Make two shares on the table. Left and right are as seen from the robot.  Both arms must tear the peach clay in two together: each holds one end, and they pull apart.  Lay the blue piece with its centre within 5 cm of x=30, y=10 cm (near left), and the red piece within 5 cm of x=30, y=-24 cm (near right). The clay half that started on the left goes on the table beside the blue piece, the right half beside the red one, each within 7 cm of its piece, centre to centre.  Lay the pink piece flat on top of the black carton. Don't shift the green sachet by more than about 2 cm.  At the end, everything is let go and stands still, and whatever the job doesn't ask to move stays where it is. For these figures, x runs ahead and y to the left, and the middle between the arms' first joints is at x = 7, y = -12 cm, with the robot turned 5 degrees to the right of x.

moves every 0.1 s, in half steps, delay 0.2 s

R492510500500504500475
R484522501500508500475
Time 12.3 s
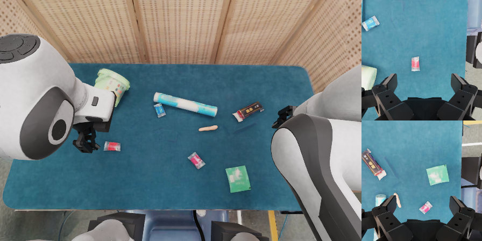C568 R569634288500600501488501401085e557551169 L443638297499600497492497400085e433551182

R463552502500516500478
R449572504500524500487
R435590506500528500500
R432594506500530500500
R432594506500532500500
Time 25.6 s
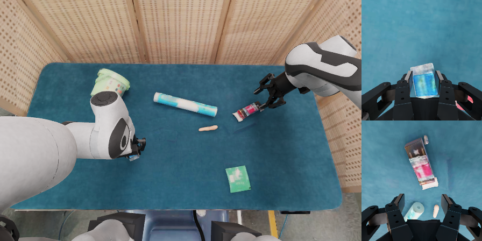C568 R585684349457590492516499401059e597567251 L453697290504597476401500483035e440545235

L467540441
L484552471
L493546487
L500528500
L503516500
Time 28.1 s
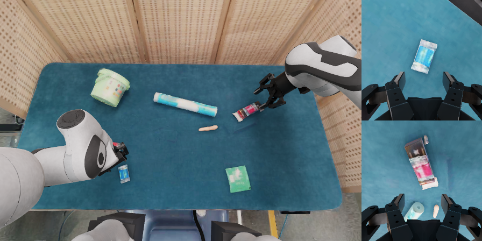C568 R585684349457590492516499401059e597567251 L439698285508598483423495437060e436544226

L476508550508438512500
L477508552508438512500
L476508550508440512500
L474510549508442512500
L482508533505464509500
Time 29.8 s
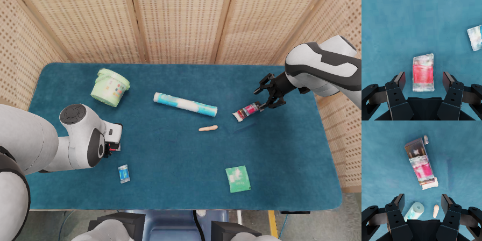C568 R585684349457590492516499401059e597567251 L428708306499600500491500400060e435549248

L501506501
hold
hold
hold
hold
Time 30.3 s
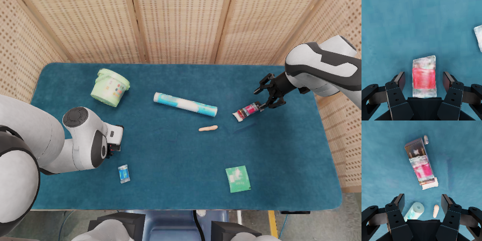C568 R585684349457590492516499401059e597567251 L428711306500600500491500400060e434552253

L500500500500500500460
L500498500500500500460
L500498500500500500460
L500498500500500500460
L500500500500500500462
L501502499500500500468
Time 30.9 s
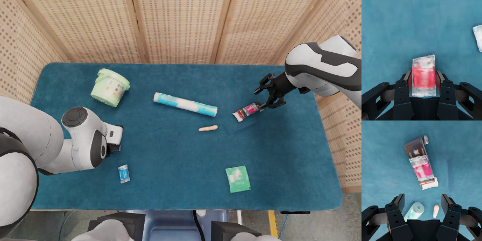C568 R585684349457590492516499401059e597567251 L428711306500600500491500400035e434551252

L501502499500500500468
L501486499500500500468
L501470499
L513438496
L523420492
L559436481499498501490
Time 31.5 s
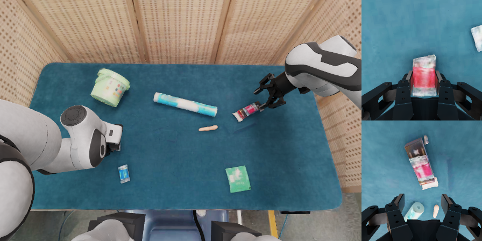C568 R585684349457590492516499401059e597567251 L429707306500600501491501400032e435550249

L586464475
L613492471499498501490
L618498474500496500490
L617498470
L617496467501496499490
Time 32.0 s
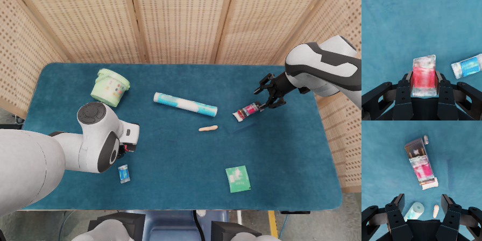C568 R585684349457590492516499401059e597567251 L449697301499600500492500400032e440545232

L613496460
L611496454500496500490
L609496450
L611496452500496500490
L611498452
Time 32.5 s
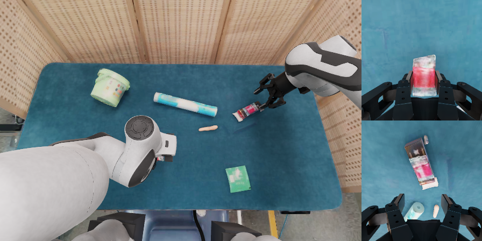C568 R585684349457590492516499401059e597567251 L480697291500600500494500400032e446545230

L609500450499496501490
L608500451500494503490
L609498453
L601506455
L595512458500496500490
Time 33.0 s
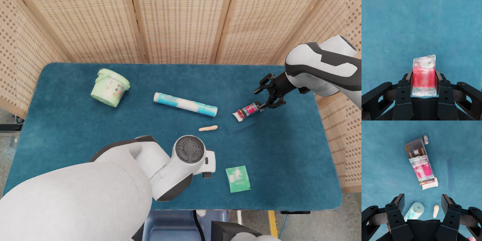C568 R585684349457590492516499401059e597567251 L510696277500600500498500400032e454546231

L566536474
L542554486
L513556499
L507542504
L501520507
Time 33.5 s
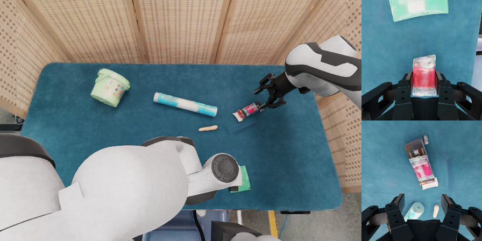C568 R585684349457590492516499401059e597567251 L528705268500600499499499400032e463552242

L500512503
L498508504
L498506504
L498504504
hold
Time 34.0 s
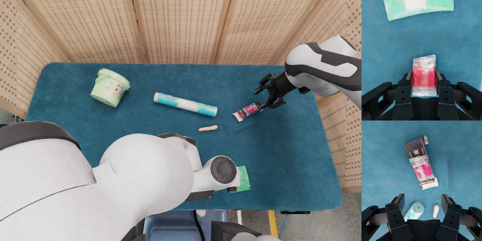C568 R585684349457590492516499401059e597567251 L529710268500600499499499400032e468555247

hold
hold
hold
hold
hold
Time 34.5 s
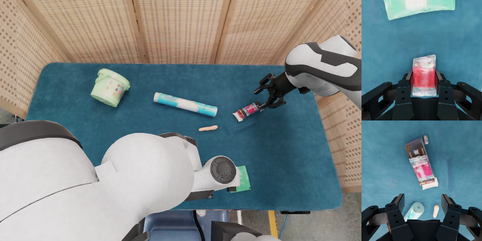C568 R585684349457590492516499401059e597567251 L529711268500600500499500400032e468556248

hold
hold
R494502497500500500492 L500498500500500500520
R489502494500500500492 L500496500500500500520
R475504488501502499495 L500494500500500500520
R465504483 L500494500500500500513
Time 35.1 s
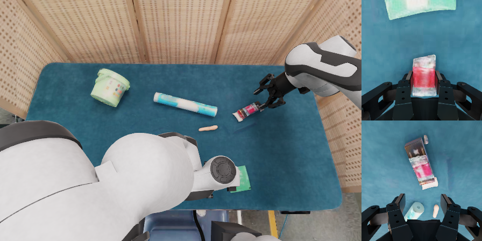C568 R585684349456590492516499401054e596567250 L529711269500600500499500400036e468556247

R450506473 L499484499
R443508468 L499472499
R438510465 L498450513500498497500
R436510464 L498436527500498494500
R433510464 L495454559500496489500
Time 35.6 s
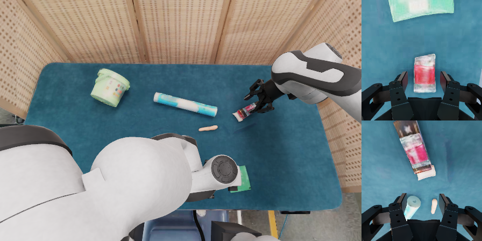C568 R573686343457590493516500401052e592563248 L529706269501600501500501400052e465554245

R433512464 L493478580499492484500
R435512462 L496502602498492477500
R436512464 L499508610499492476500
R443518468 L503508612499492476500
R450524473 L503508609501492477500
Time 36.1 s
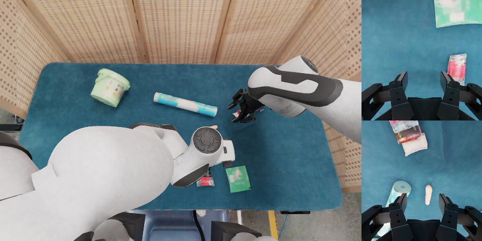C568 R557689335457590493516500401052e586559246 L528698286512599502506501400052e458551244

R467532482 L505506605501492477500
R478536488 L502508599499492479500
R490534495 L504506578499496484500
R497530497 L503504562499498490500
R501518499 L504500534
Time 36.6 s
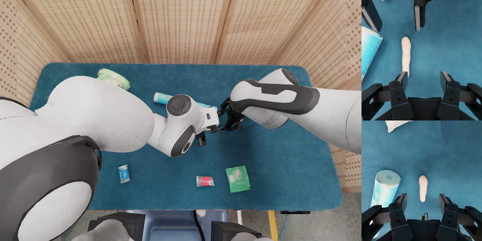C568 R545696328457590493515500401052e584559248 L527700318532594505515501401052e451559264

R501512499 L505498523
R503506500 L501500510
hold
hold
hold
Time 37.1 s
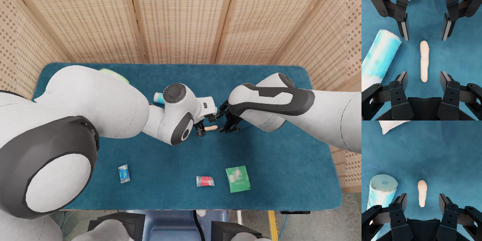C568 R545700328457590493515500401052e585561250 L527700325535594505516500401052e448563269

hold
R490514498500500500478 L510514502501500499483
R482526498500500500478 L517526503501500499483
R482538498500500500481 L518540502500502500486
R492542500500500500490 L511542503
R499530501 L503530506
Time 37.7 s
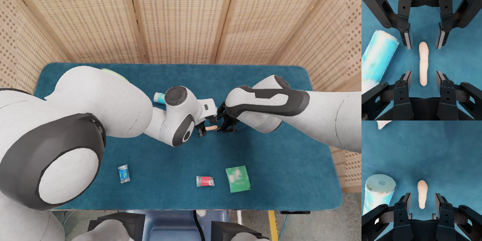C568 R542703328457590493516500401035e585563252 L529704325536593505515500401037e450565271

R500518503 L500518503
R501508501 L501508501
R500506500 L501506501
R500504500 L501506501
hold
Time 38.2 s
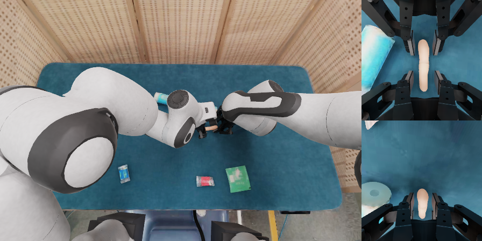C568 R541709328457590493515500401030e587567256 L530709326535593505515500401035e452569275

hold
hold
hold
R500500500500500500470 L501498501500500500465
R500498500500500500470 L501498501500500500465
R500498500500500500473 L500498500500500500469
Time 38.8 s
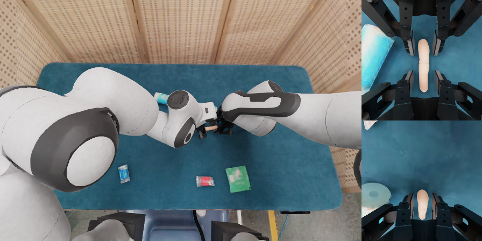C568 R541710328457590493515500401029e587567257 L530710326535593505515500401033e452570275

R501500499499500499482 L500500497500500500478
R501500499499500499483 L500500497500500500487
R501500499499500499483 L500500497500500500487
R501500499500500500483 L500500497500500500487
hold
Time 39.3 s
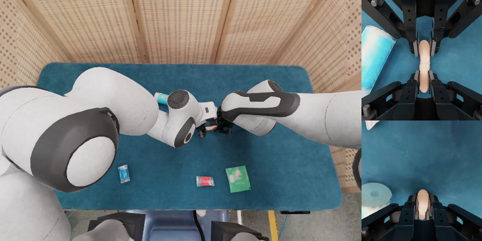C568 R541709328457590493515500401017e586567256 L530710326535593505515500401013e452569275

R501490499 L500492497
R501482499 L500482497
R499466499 L497466497
R496456498 L494458500
R497460500 L493460498
R500466500 L494468497
R506478500 L489478497
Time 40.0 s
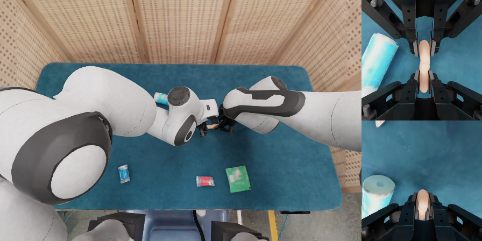C568 R542703328457590493516500401017e585563253 L531703326535593506515500401013e451566272

R510482502 L483482497
R523488504 L470488495
R531490507 L465490492
R540490501 L445492483500510500490
R544490494501502501490 L427490478500518500490
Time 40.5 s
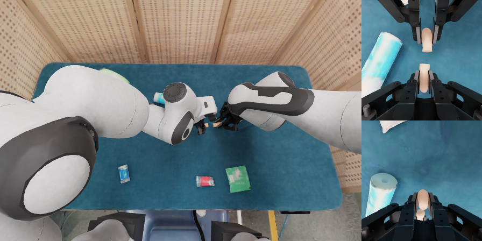C568 R545698328457590493516499401017e584560249 L527699326535593506515500401013e446562268

R514494465500504500490 L400492460497532500490
R485496440500506500490 L389494445499544499490
R452496413501508499490 L386494434499546499490
R445496403504510499490 L389496434500546500490
R442498393503510500490 L392496431500546500490
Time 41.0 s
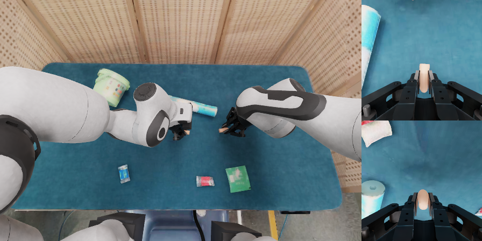C568 R549697319457590493512498401017e582556243 L504698317536593495487500401013e430558262

R441498396503510500490 L392496434500546500490
R444498405503510500490 L388496432500548500490
R447502410503510500490 L391496432499548501490
R460524436503508500490 L391496432500546500490
R473542459503506500490 L391498432500546500490
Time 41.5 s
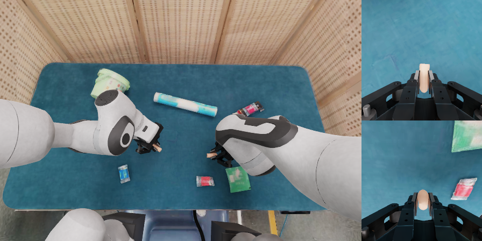C568 R534698291456590497503498400017e566547231 L475697300530593481446500416013e415553247

R488548487 L388500432500546500490
R496544498 L389500434499546501490
R500526508 L396500435500544500490
R496516507 L399502436500544500490
R498508504 L424522451500538500490
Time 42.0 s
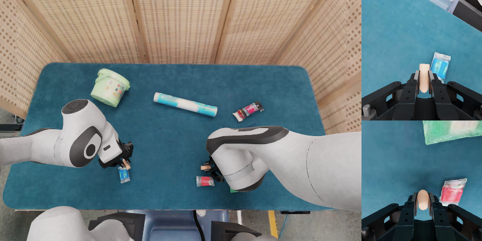C568 R530707282456590499500499400017e573551238 L446697283519593470415500448013e407550231

R498508504 L447542464499530501490
R498504504 L478550482500518503490
R498502504 L490546493500508503490e513504561
R498500504 L500532497e486514538
R498500504 L497520497
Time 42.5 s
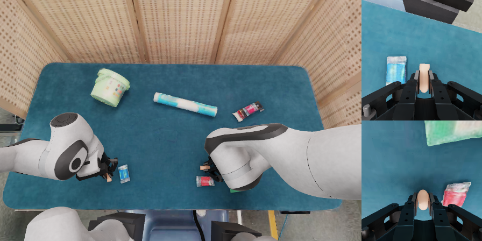C568 R530709282456590499500499400017e576554242 L430705274509594466404499472013e407550230

L499510499
L500508497
Re492498500 L502506496
Re492498500 L500502497
hold
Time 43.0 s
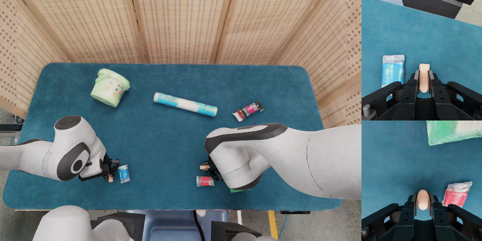C568 R530709283457590500500499400017e576554243 L430709274509594466404500473013e405552235

hold
hold
hold
R501498499500500500517 L500500497500500500518
R501498499500500500517 L501498499500500500518
R500496500500500500517 L500496500500500500517
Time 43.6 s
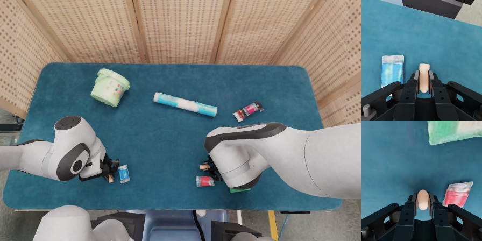C568 R529709283456590500500500400017e575554242 L430709274510593466404500472013e404552235

R500496500500500500510 L500496500500500500509
R500480500 L499480499
R500466500 L499466499
R492438518 L492440518e504486434
R483422535 L494424538e470502424
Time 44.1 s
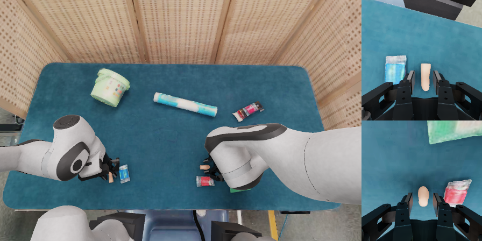C568 R530707283456590500500500400034e571552238 L431707274510594466404500472030e405552232

R479426547 L494422555
R481442547 L493440551
R489470532 L500468533
R496480523 L505478520
R500492506 L501492504
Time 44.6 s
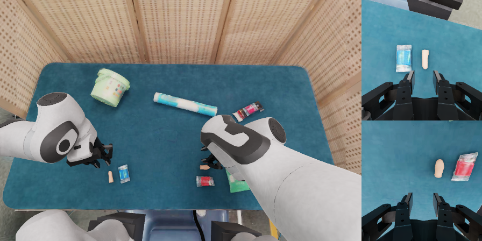C568 R525690293457590500500500400034e549545219 L428690284510594466404500473030e401551219

R499496501
hold
hold
hold
hold
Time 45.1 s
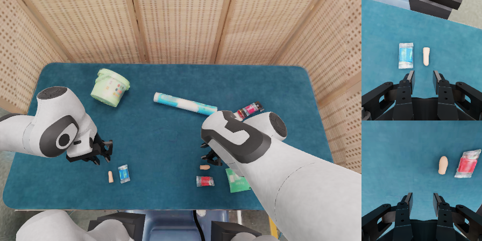C568 R525688295456590500500500400034e549545218 L429689286509594466404500473030e402551220

hold
hold
hold
hold
hold
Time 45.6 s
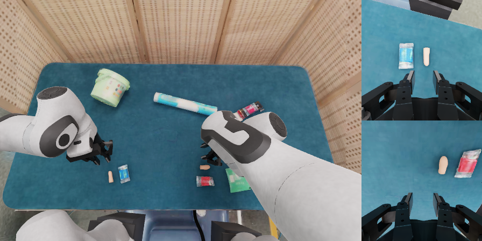C568 R525688294456590500500500400034e549545218 L429689286510593466404500472030e402551220

hold
hold
hold
hold
hold
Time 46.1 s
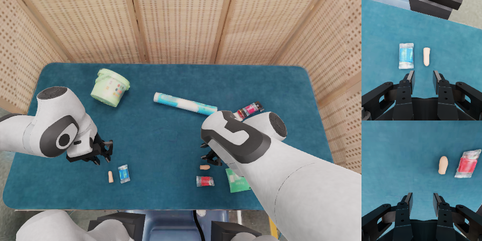C568 R525688295456590500500500400034e549545218 L429689286510593466404500473030e402551220

done
